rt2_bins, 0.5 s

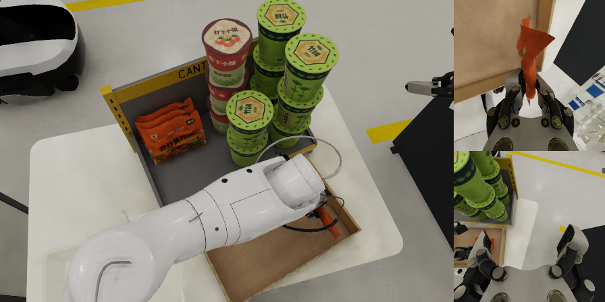R 492 -438 407, 79 21 -57, 25 -97 0, 125. L 362 -210 149, 1 -46 -89, 20 -87 45, 16. Camera 196 63 897, 44 -13 -89, -28 -96 0

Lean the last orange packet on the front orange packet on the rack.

0 128 128 128 128 128 128 0 130 152 183 134 137 187 255
